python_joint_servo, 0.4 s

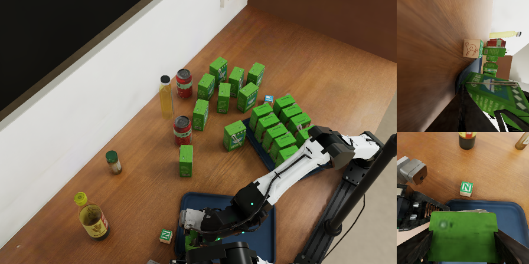R joints 66 143 120 -32 25 28, 304 288 75, 58 31 -76, 50 -87 2, 55. L joints 44 128 64 -50 60 28, 300 339 19, 46 -76 -46, 23 -40 89, 0. Camera 78 580 1101, 33 -47 -82, -82 -58 0
right.servo_j([1.160, 2.487, 2.097, -0.555, 0.434, 0.497])
right.gripper.move(0.055)
left.servo_j([0.764, 2.228, 1.111, -0.866, 1.040, 0.487])
left.gripper.move(0.000)

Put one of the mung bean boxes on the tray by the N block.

right.servo_j([1.146, 2.506, 2.117, -0.554, 0.419, 0.496])
right.gripper.move(0.033)
left.servo_j([0.764, 2.243, 1.094, -0.833, 0.944, 0.480])
